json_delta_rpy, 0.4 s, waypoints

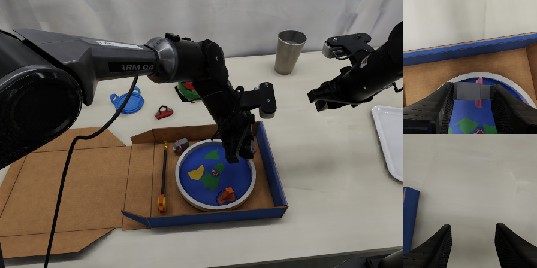R 318 -266 165, 41 5 -91, 13 -99 0, 41. L 257 -80 115, -11 -43 -90, -98 21 2, 36. Camera -49 37 548, 63 -4 -78, -9 -100 -2

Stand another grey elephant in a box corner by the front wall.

{"right": {"position": {"x": -0.1, "y": -0.1, "z": -0.1}, "rotation": {"roll": 0.0, "pitch": 0.1, "yaw": 0.0}, "grip": 0.42}, "left": {"position": {"x": -71.7, "y": -19.7, "z": -16.9}, "rotation": {"roll": -5.3, "pitch": 0.0, "yaw": -18.5}, "grip": 0.00}}
